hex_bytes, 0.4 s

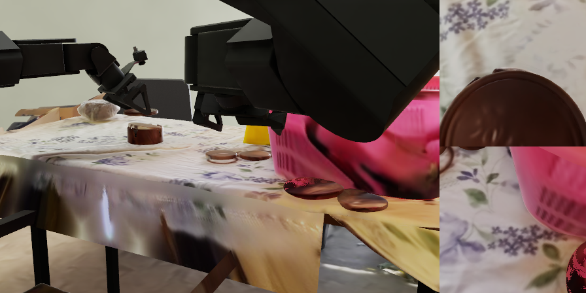R 49 136 790, 26 65 72, 94 0 -34, 100. L -201 161 1191, 52 76 39, 61 -1 -79, 81. Camera 250, 0 21 98, 100 0 0

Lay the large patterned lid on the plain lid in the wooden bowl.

8008008008008008000018207F788D8007FF808998
